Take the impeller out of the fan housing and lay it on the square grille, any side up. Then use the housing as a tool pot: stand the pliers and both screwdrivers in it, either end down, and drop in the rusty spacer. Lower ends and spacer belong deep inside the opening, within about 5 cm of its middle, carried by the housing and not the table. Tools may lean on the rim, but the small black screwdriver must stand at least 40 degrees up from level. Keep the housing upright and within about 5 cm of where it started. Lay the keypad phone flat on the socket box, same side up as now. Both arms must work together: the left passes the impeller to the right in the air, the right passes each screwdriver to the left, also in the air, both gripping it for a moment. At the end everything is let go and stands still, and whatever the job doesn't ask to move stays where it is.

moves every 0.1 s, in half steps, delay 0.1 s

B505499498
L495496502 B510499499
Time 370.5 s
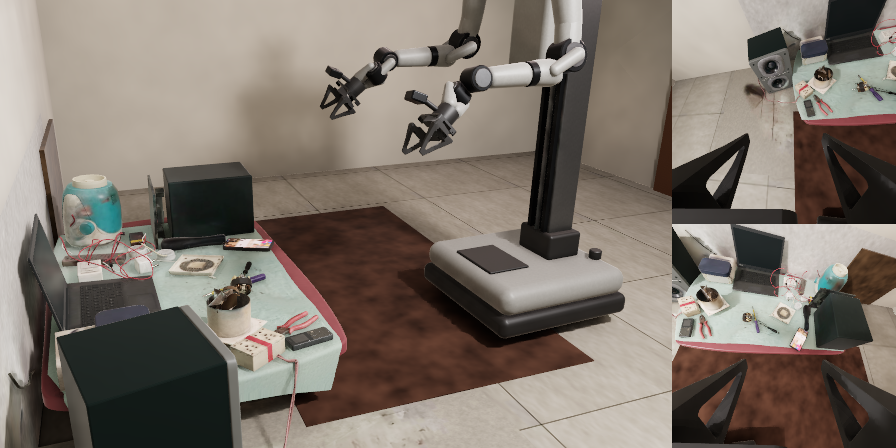C520 R490595760426565484463480591089e603543793 L546595628435565460464520591089e650543684

L496494500 B515498500
L497496503 B518497500
L497498501 B519496500
L497498501 B519496500
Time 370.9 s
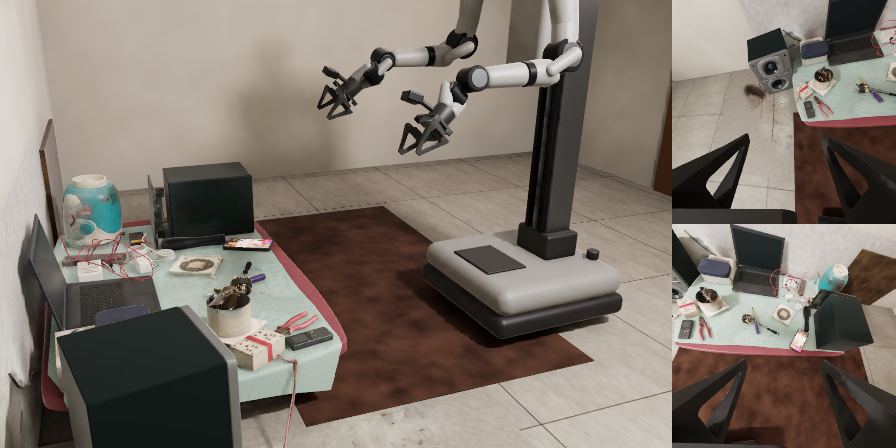C520 R486595759426565484463480591089e600543793 L542595627435565460464520591089e647543683

B519496500
B519496500
B520496500
B520496500
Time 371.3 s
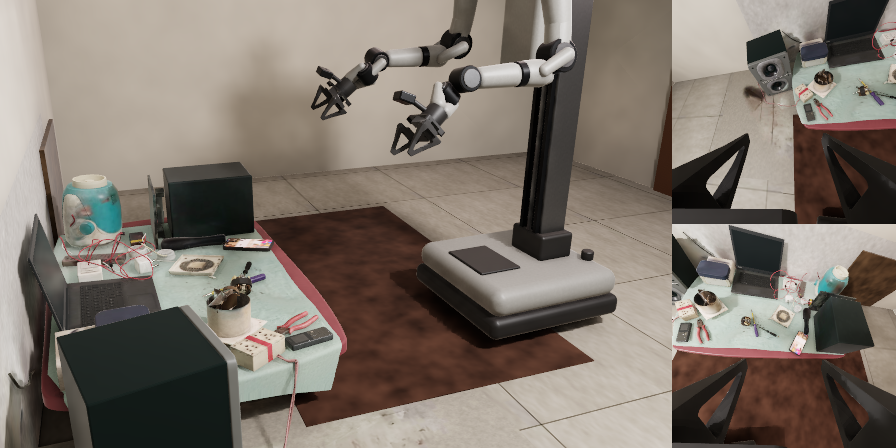C520 R482595758426565484463480591089e595543791 L538595626435565460464520591089e642543682

B520497500
B519497500
B519497500
B519496500
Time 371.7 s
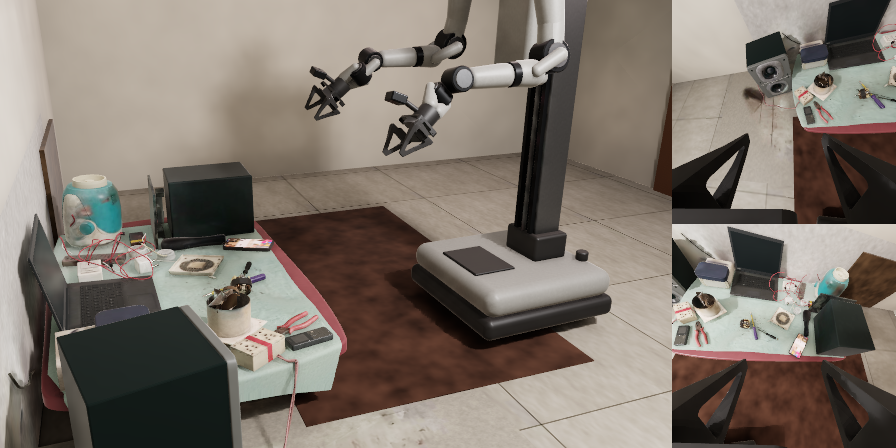C520 R477595756426565484463480591089e590543790 L533595625435565460464520591089e637543680

B519496500
B520496500
B520496500
B520496500
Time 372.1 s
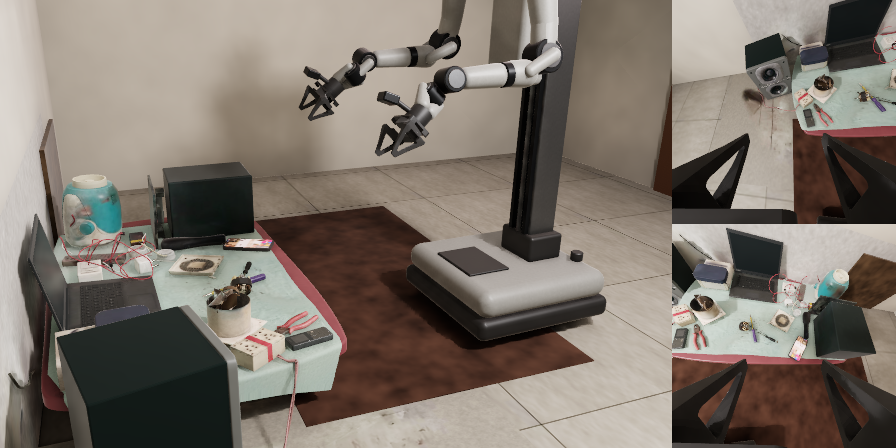C520 R472595755426565484463480591089e585543789 L528595624435565460464520591089e633543679

B519496500
B519496500
B519496500
B519496500
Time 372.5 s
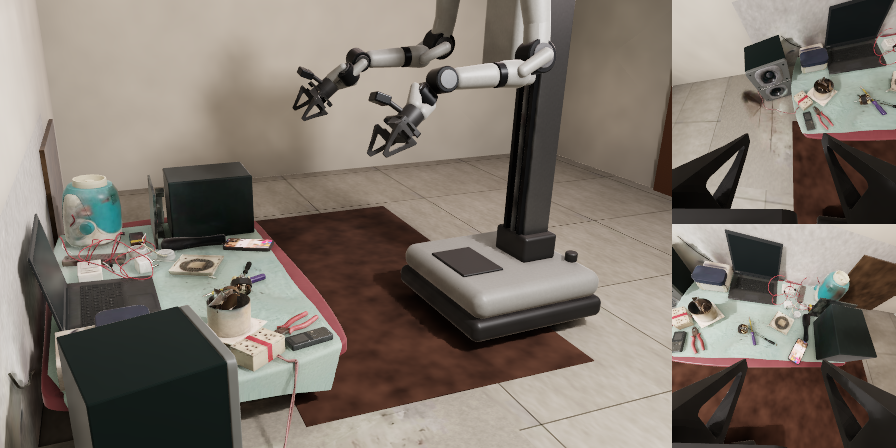C520 R467595754426565484463480591089e580543788 L523595623435565460464520591089e628543678

B519496500
B519496500
B519496500
B520497500
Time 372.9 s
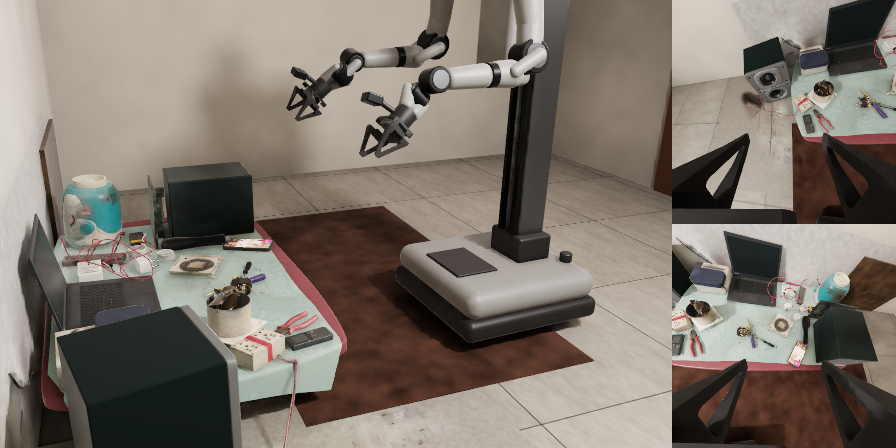C520 R462595753426565484463480591089e576543787 L518595621435565460464520591089e623543677

B520497500
B520497500
B520496500
B519496500
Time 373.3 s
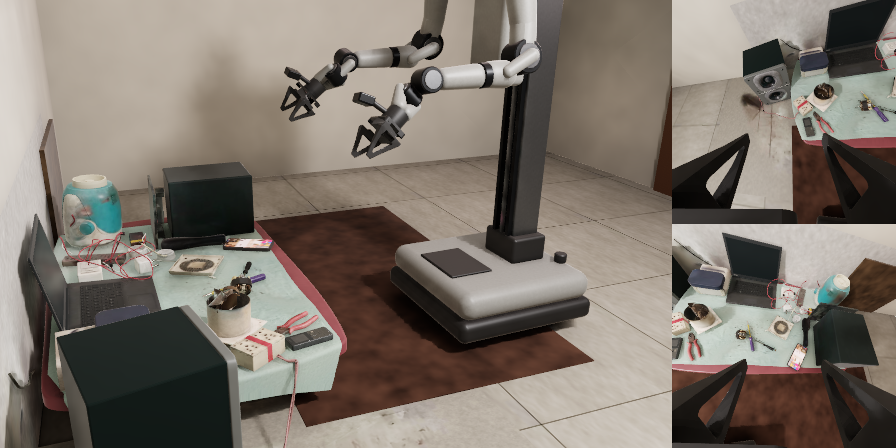C520 R457595751426565484463480591089e571543786 L513595620435565460464520591089e618543676

B519496500
B519496500
B519496500
B519496500
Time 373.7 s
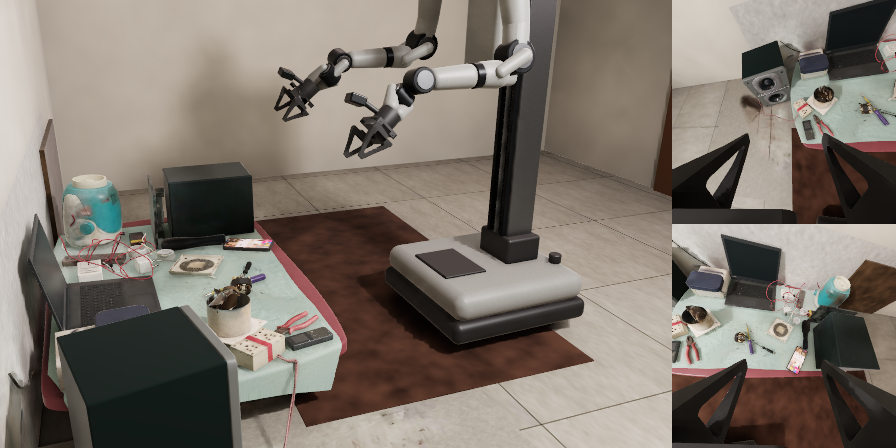C520 R453595750426565484463480591089e566543784 L509595619435565460464520591089e613543675

B519496500
B519496500
B520496500
B520496500
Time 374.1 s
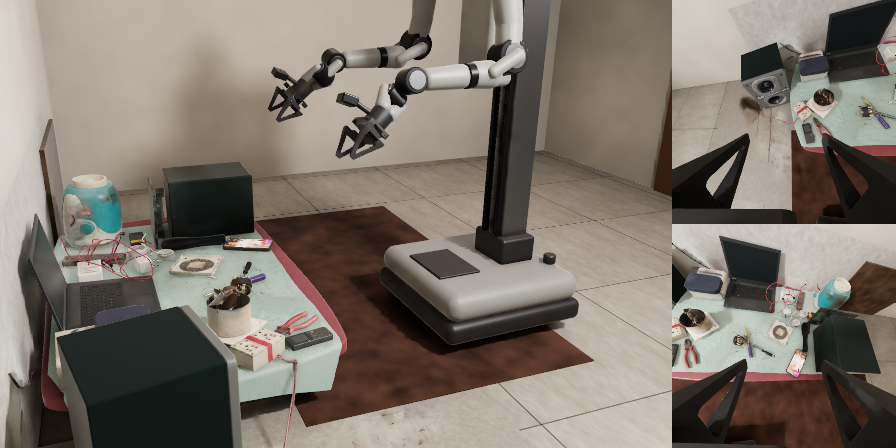C520 R448595749426565484463480591089e561543783 L504595618435565460464520591089e608543673

B520496500
B520496500
B519497500
B519497500
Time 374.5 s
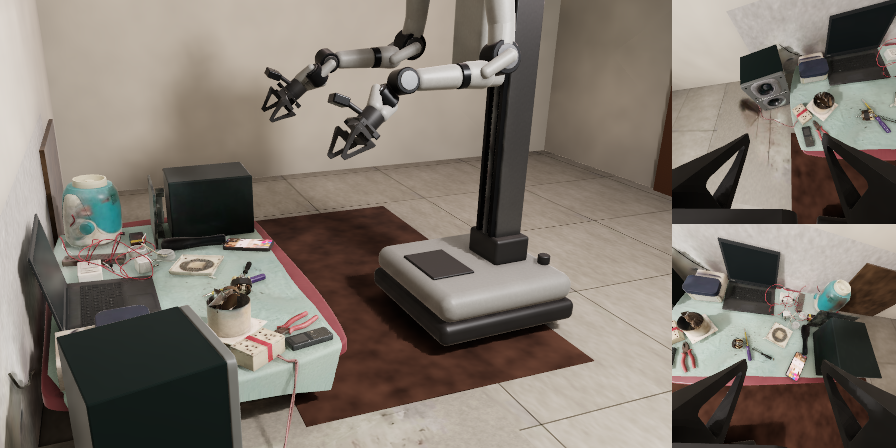C520 R443595748426565484463480591089e556543782 L499595617435565460464520591089e603543672

B519497500
B519496500
B519496500
B519496500
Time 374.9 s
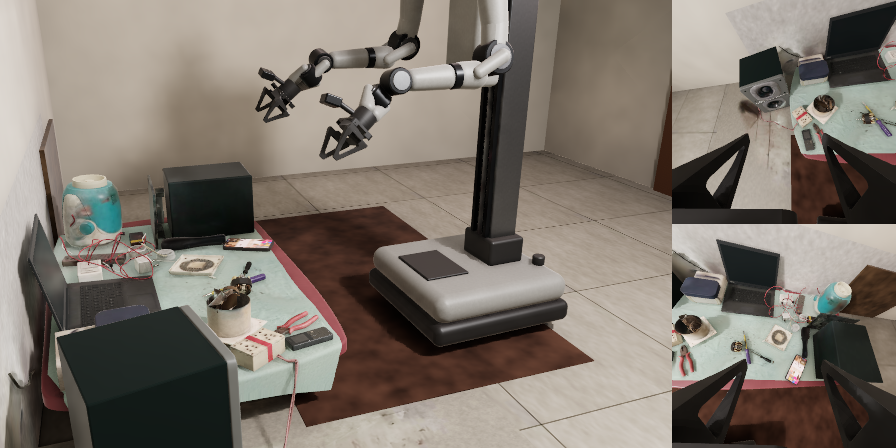C520 R438595747426565484463480591089e552543781 L494595616435565460464520591089e599543671

B519496500
B520496500
B520496500
B520496500
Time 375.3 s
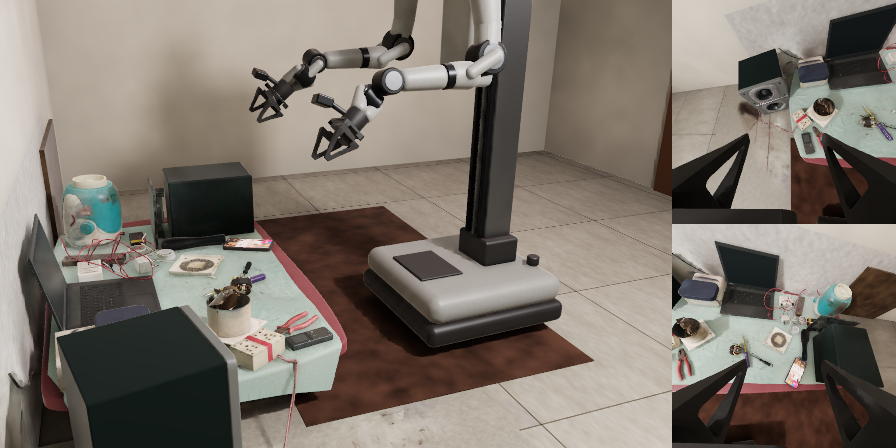C520 R433595746426565484463480591089e547543780 L489595614435565460464520591089e594543670

B519496500
B519496500
B519496500
B519496500
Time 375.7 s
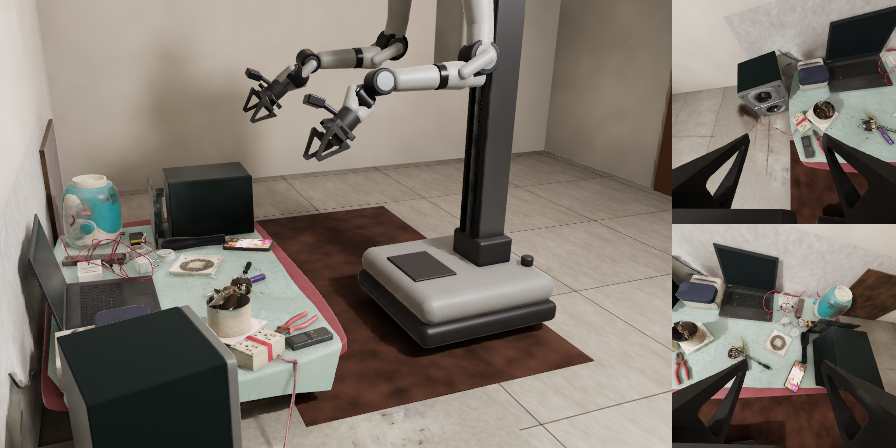C520 R428595745426565484463480591089e542543779 L484595613435565460464520591089e589543669

B520496500
B520497500
B520497500
B519497500
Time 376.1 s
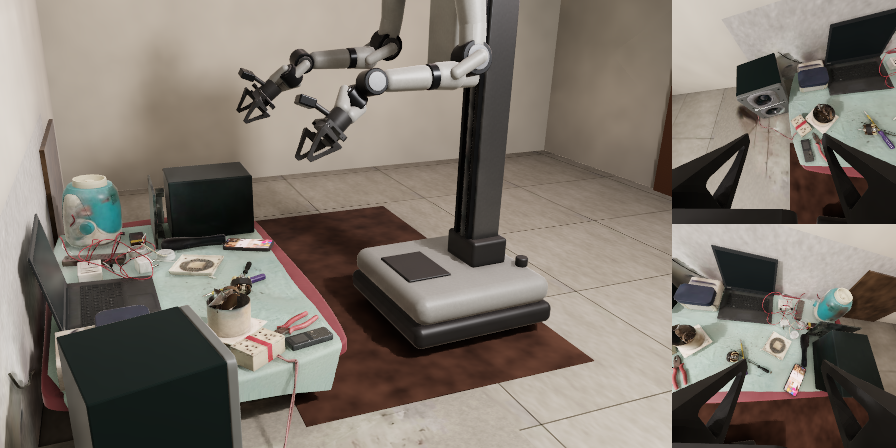C520 R423595743426565484463480591089e537543778 L479595612435565460464520591089e584543668

B519496500
B519496500
B519496500
B519496500
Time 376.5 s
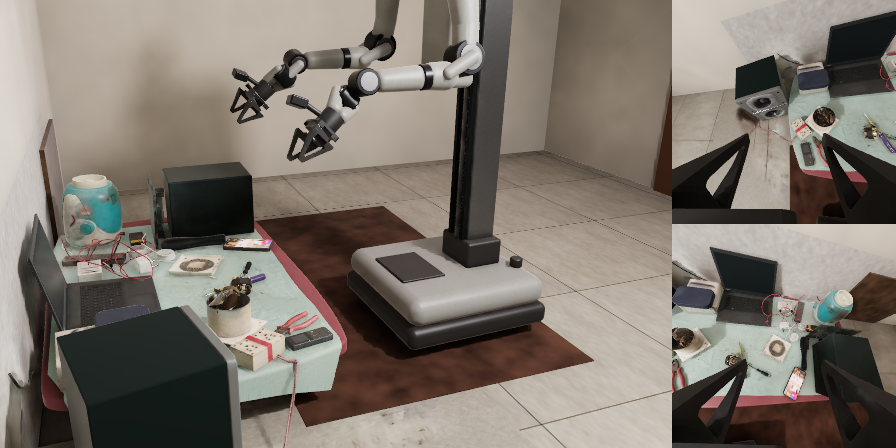C520 R419595742426565484463480591089e532543776 L475595611435565460464520591089e579543666

B519496500
B519496500
B520496500
B520496500
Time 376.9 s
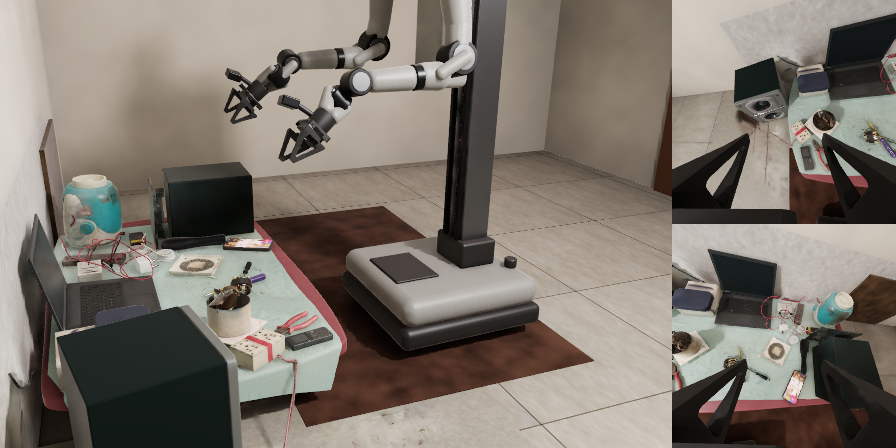C520 R414595741426565484463480591089e527543775 L470595610435565460464520591089e574543665

B520496500
B520496500
B519496500
B519496500
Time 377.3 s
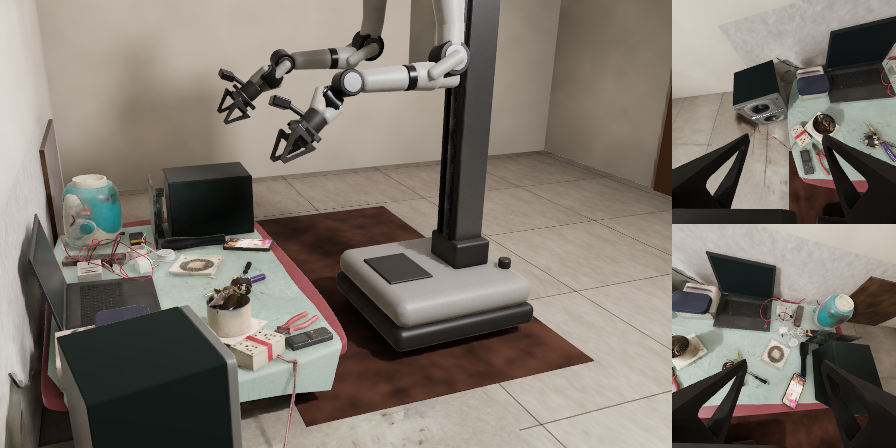C520 R410595740426565484463480591089e523543774 L465595609435565460464520591089e570543664

B519497500
B519497500
B519497500
B519496500
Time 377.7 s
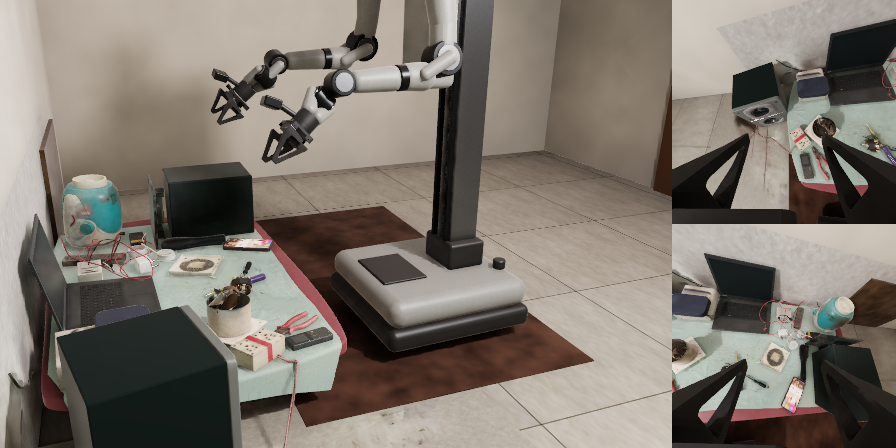C520 R404595739426565484463480591089e518543773 L460595607435565460464520591089e565543663

B519496500
B520496500
B520496500
B520496500
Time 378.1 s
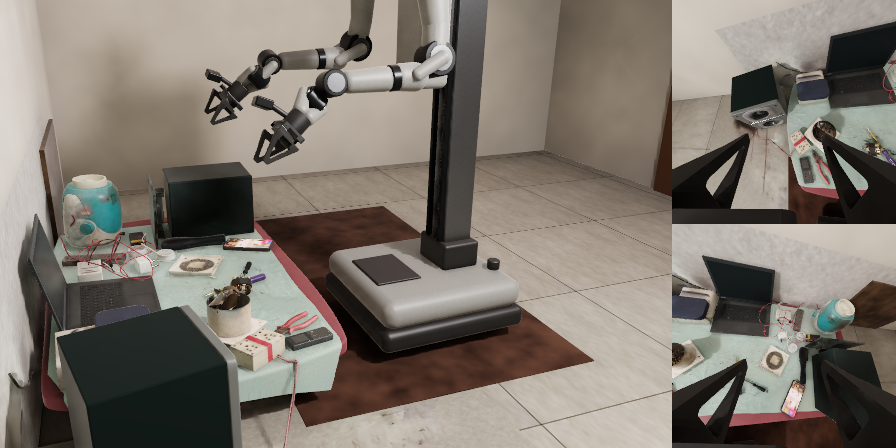C520 R399595738426565484463480591089e513543772 L455595606435565460464520591089e560543662

B520496500
B519496500
B519496500
B519496500
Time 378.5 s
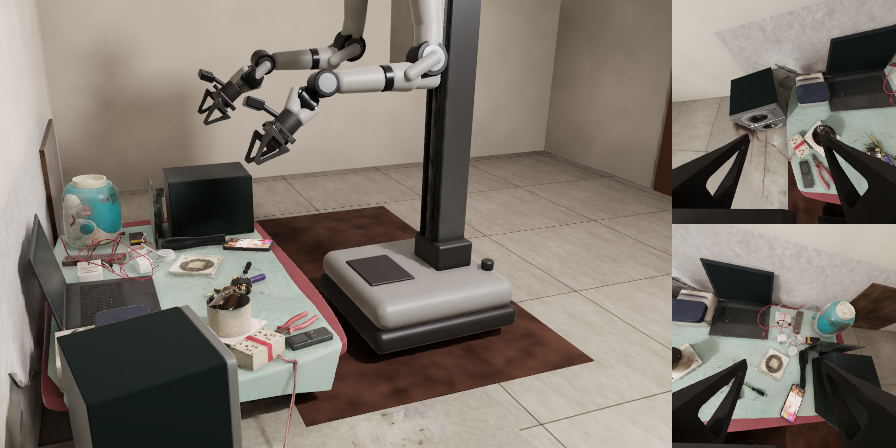C520 R394595737426565484463480591089e508543771 L450595605435565460464520591089e555543661

B519496500
B519496500
B519496500
B519497500
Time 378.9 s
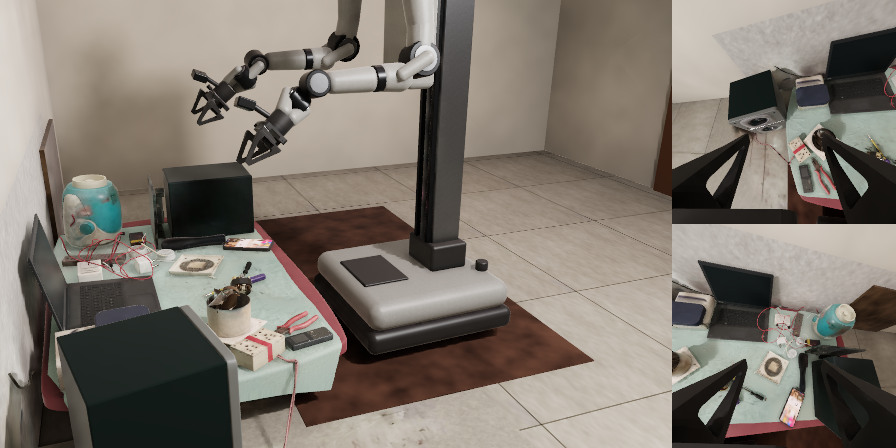C520 R390595735426565484463480591089e503543769 L446595604435565460464520591089e550543659

B520497500
B520497500
B520496500
B520496500
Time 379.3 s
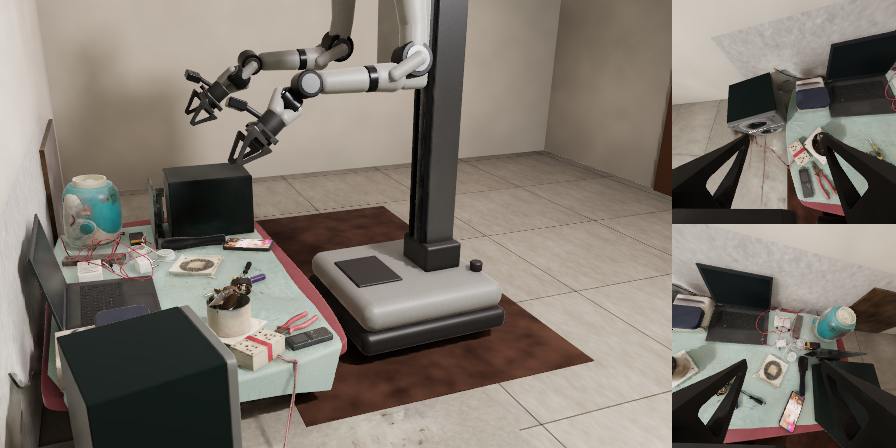C520 R385595734426565484463480591089e498543768 L441595603435565460464520591089e545543658

B519496500
B519496500
B514497500
B509498500
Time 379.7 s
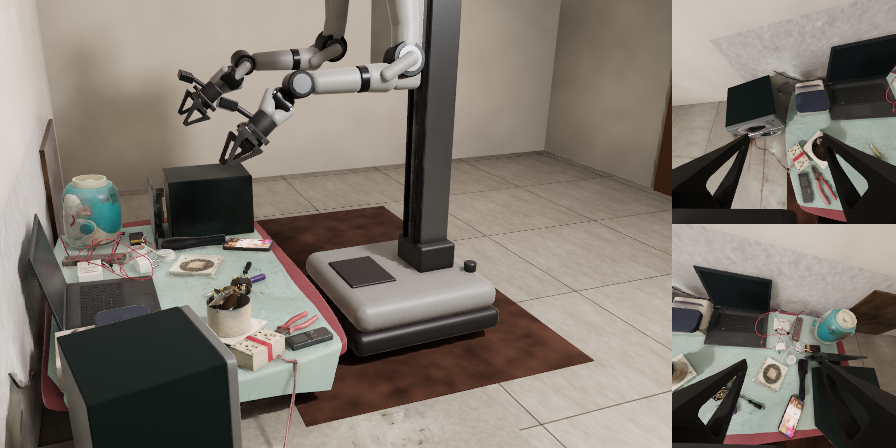C520 R381595733426565484463480591089e494543767 L437595602435565460464520591089e541543657

B505498500
hold
hold
hold
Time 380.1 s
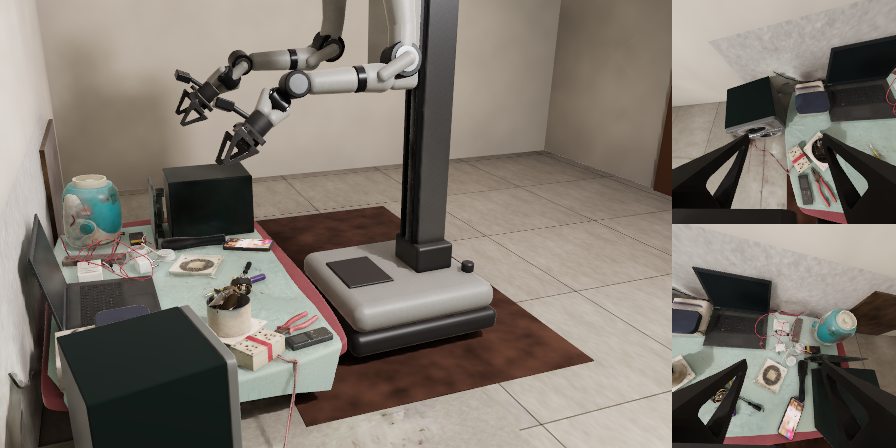C520 R379595733426565484463480591089e493543767 L435595602435565460464520591089e540543656

hold
R506522490498488504500 L503514508495510496500
R511544479496474505500 L508528516489520491500
R521566476497468503500 L513540525485528485500
R525572482499470502500 L518548525484530482500
R522564479498468504500 L518552525481532483500
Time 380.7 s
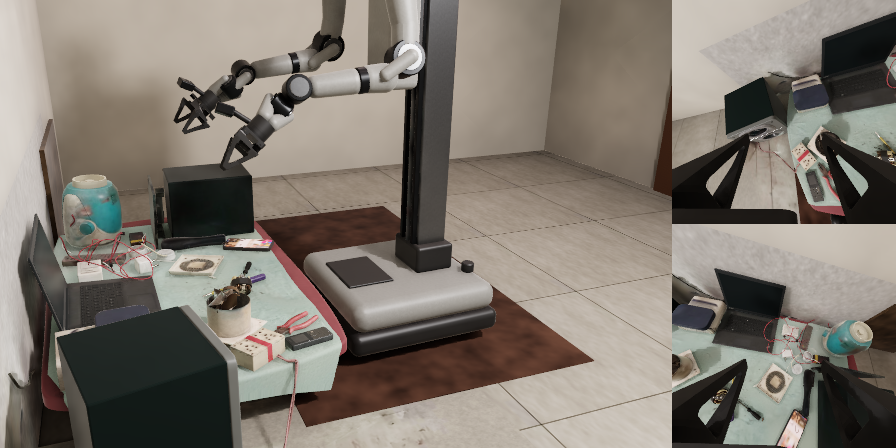C520 R381604728427561468448482584089e492543769 L436601606434567465481530593089e542542654

R519558475498468506500 L517550522481532483500
R516556478498468506500 L514550523481532483500
R512550472497468507500 L507544520480534485500
R512550470497468507500 L505542519483534484500
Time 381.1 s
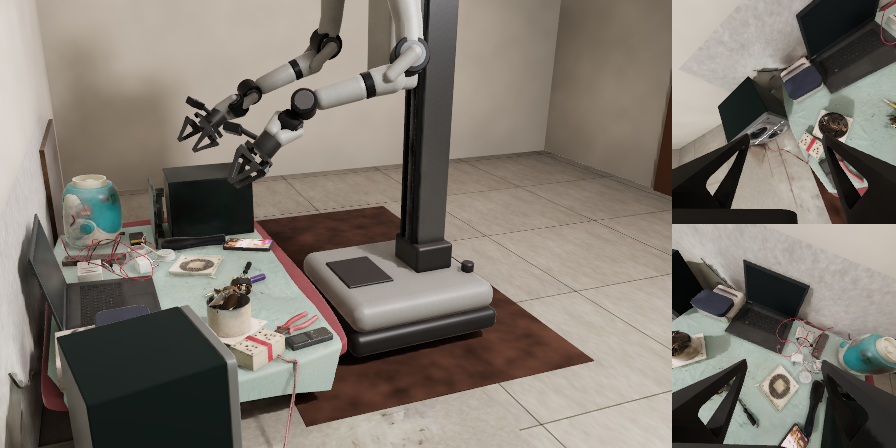C520 R385617725434558452431481570089e488540767 L439612612435570471506543590089e544540650

R503542477498474506500 L507544520483532484500
R502522475497482503500 L502524510489520491500
R508514456495478502500e478504439 L503528514489520491500
R507510447491480505500 L499516508492514494500
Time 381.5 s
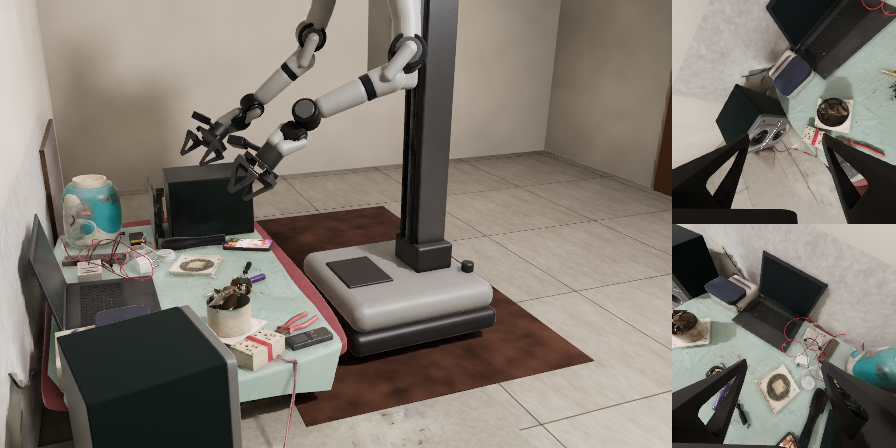C520 R387623722441556441422479559089e479537758 L441618615437573475525550583089e543539647

R515536463495482502500 L504534512489520491500
R510534482495486502500 L503528508492514492500
R514542486499482502500 L505542513489520489500
R505534493498486504500 L501530507492514492500
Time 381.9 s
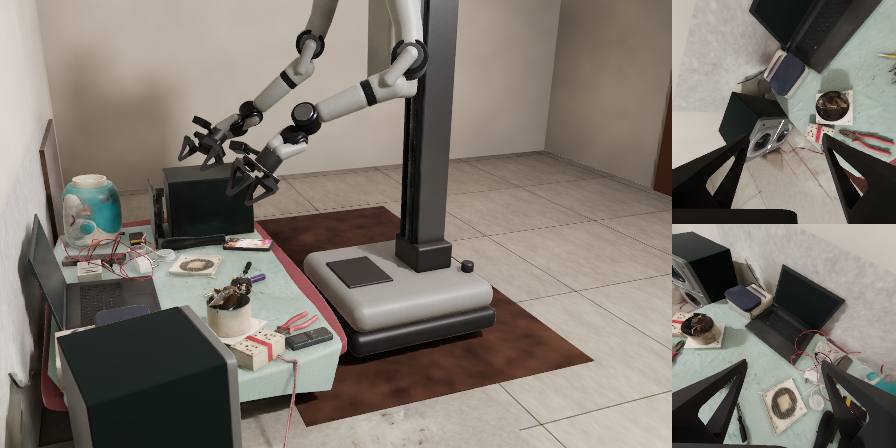C520 R389628716447553433416480550089e479543755 L441623617438575477537553576089e544543644

R511540485498482504500 L503540514489520489500
R503532488496486505500 L498524506492514494500
R509538484500482504500 L500538511489520491500
R501532492498484504500 L502530505492514492500
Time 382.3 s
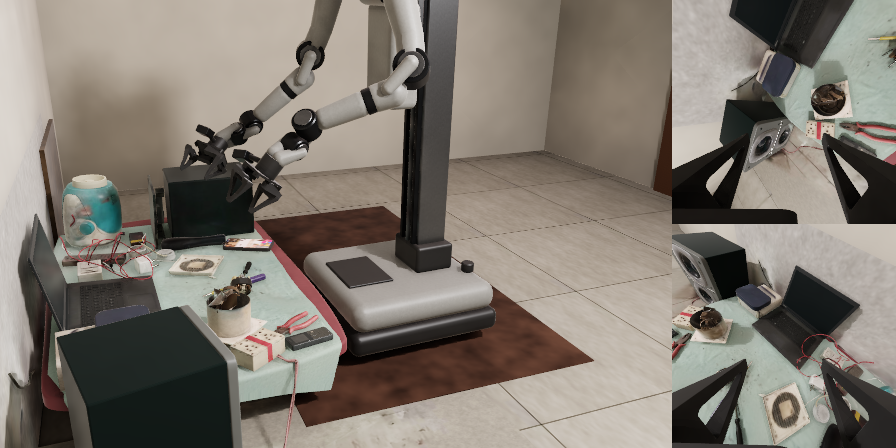C520 R391634713454551427412479542089e479551756 L441628620440577480548555568089e545548640

R508538486498480504500 L501540513489520489500
R499528493496486505500 L500528504492514494500
R505536487498484504500 L498540510489520491495
R503532493498486504500 L500530504492512492495
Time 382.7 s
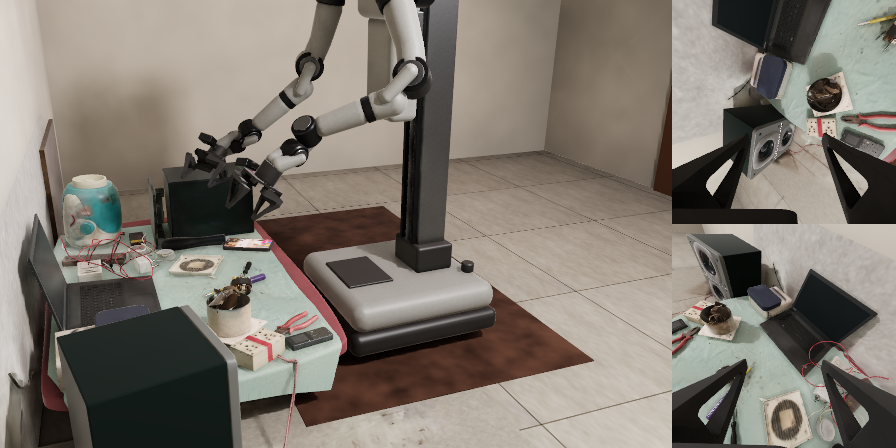C520 R393639710462548421408478532089e478559757 L441633622442579482559556559087e545553636

R509540489500482504500 L497540512489518489500
R502532490496484505500 L500528504490514492500
R507538483498482506500 L496538509489520491500
R500532489496486505500 L497530501492514494500
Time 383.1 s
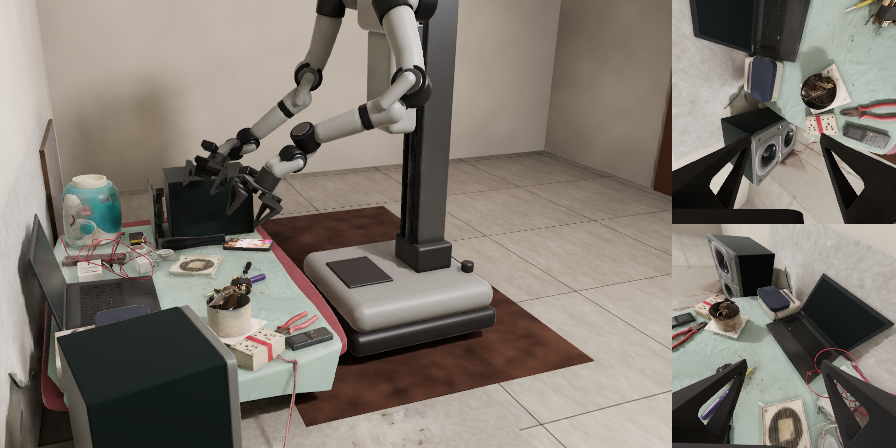C520 R394644707468546417406475522089e477567757 L441638624445582483568555548084e544558633

R512544486499482502500 L494540510489520491500
R504536491497484503500 L498530506492514494500
R509542489498484504500 L494540508489520491500
R503534493497486503500 L496530505492514494500
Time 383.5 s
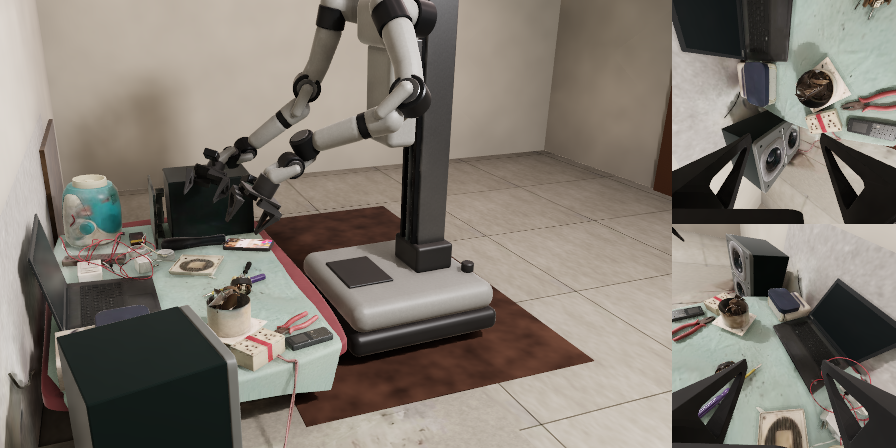C520 R396649704478544413404473511089e475576757 L440643626448584484576554537084e543563630

R511542489499484502500 L494540508489520491500
R500534494497486503500 L498530504492514492500
R509540489498484504500 L491540511489520489500
R502534490494484504500 L491530505492514494500
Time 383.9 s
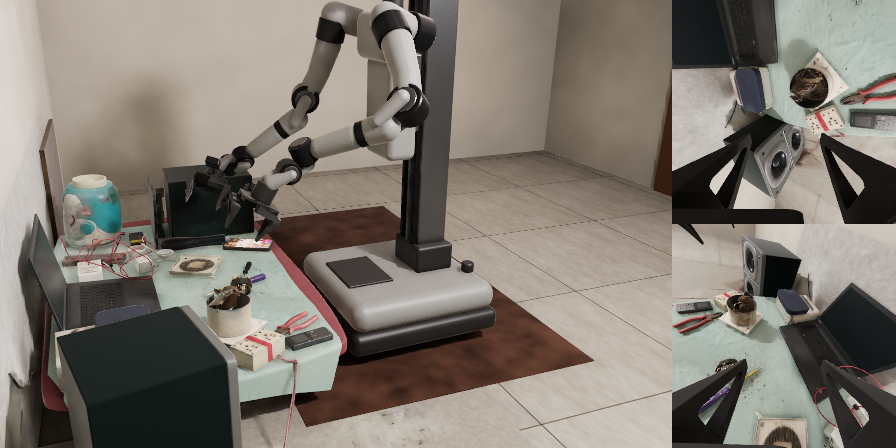C520 R398655702486543411404472501089e474585757 L439648627451586484582551524084e542568628

R510542487498484504500 L491540511489520491500
R500534489495484502500 L494532508492514492500
R511540483498482504500 L491540511489522491500
R503530488497486503500 L491530505492516494500
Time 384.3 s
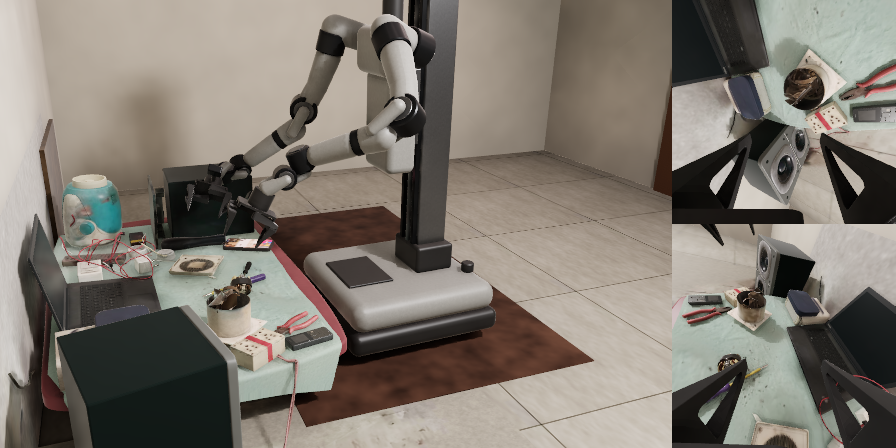C520 R399660701494543410405470492089e473592757 L438653629454587484587548514084e540573626

R499524493495490502500 L496520505497508497500
R505530487497488503500 L496534505492514492500
R502528490495486502500 L495530507492512494500
R511540485498484504500 L491544511489520491500
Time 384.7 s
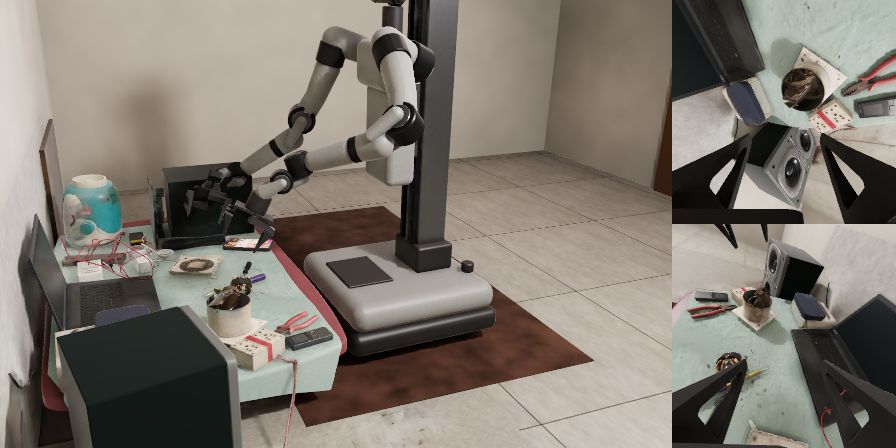C520 R401665699502541409406469484089e471601756 L437658630456589484590544502084e539578624

R502534486494484504500 L493534506492514492500
R510538480498484504500 L488540508489520489500
R504528484497486503500 L491532505492514492500
R496518490493488501500 L496520505496508498500
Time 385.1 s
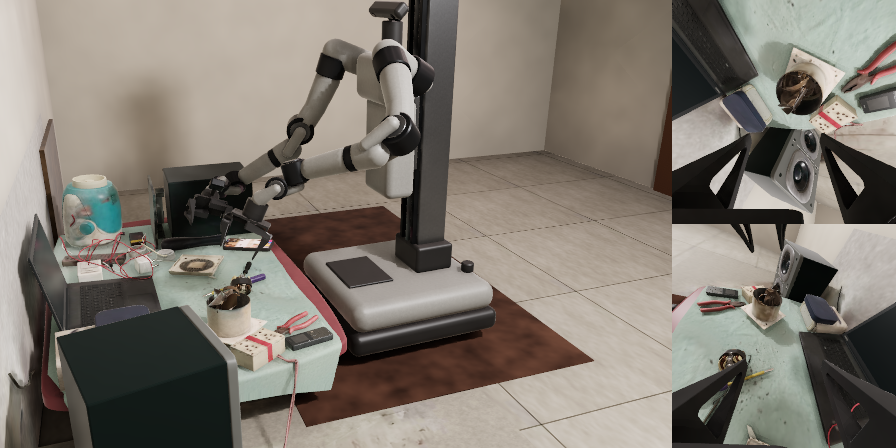C520 R403671697510540409409467475089e470609756 L435663632460590483592539490084e537584624

R504528486496486505500 L493536506492514492500
R504530486494486504500 L493532506492514492500
R514542482498484504500 L487546510489520489500
R506532485497486503500 L492536510492514492500
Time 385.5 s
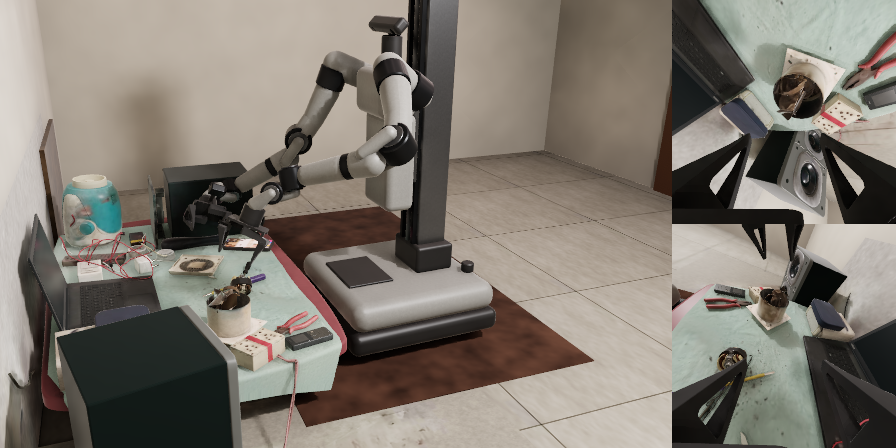C520 R404675695518539410412465468089e468617755 L434667633462591482592534480084e535590623

R498520490495490502500 L494522504496508498500
R492508494495494502500 L492530503493512495500
R497506497 L488542504489520489500
R501504498 L485544509489520489500
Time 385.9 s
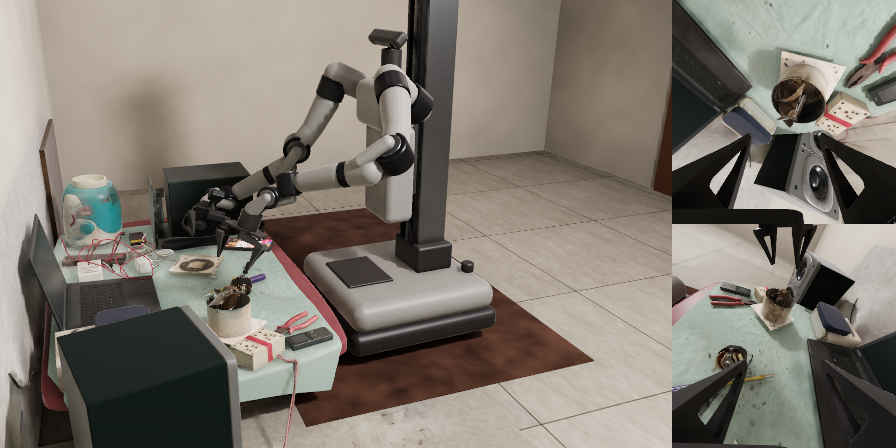C520 R404677694522537410414463464089e467622754 L432673633464591481591529470084e533595623

L492524510494512493500
L492516508493510495500
L492518503493512495500
Re508510501 L494522504494512493500
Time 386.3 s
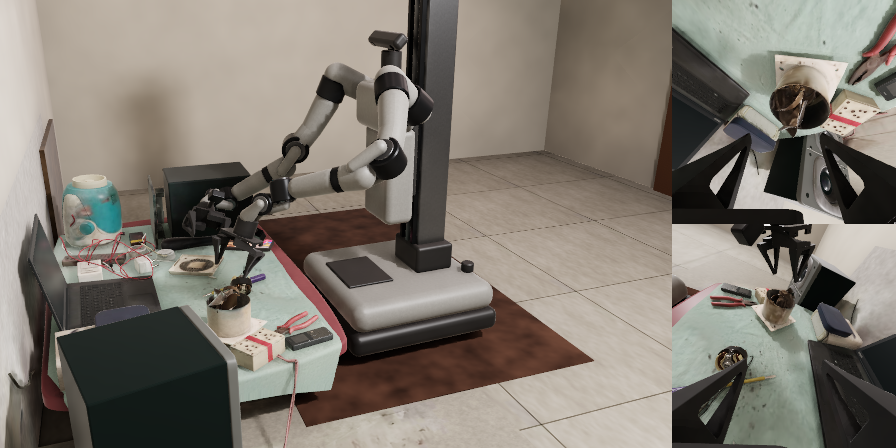C520 R404677693523537410414463464089e466622754 L430676634466592480589525462084e530598625

Re511512500 L495520507496510494500
R502504501 L493514506495508496500
R506508502 L493514506495508496500
L494514504493510495500
